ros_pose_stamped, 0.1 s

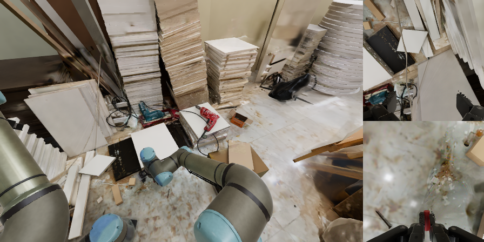R 277 159 80, 0 0 -100, 74 67 0, 9. L 265 685 562, 46 -2 -89, 1 100 -2, 88. Camera -73 -12 987, 70 2 -71, 5 -100 2
right_pose: {position: {x: 0.2772, y: 0.1587, z: 0.0796}, orientation: {x: -0.406, y: -0.914, z: 0.001, w: 0.001}}
right_gripper: {position: 0.0087}
left_pose: {position: {x: 0.2651, y: 0.6846, z: 0.5620}, orientation: {x: 0.004, y: 0.972, z: -0.011, w: 0.236}}
left_gripper: {position: 0.0876}

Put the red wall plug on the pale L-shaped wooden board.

right_pose: {position: {x: 0.2866, y: 0.0973, z: 0.1142}, orientation: {x: -0.478, y: -0.878, z: 0.001, w: 0.001}}
right_gripper: {position: 0.0000}
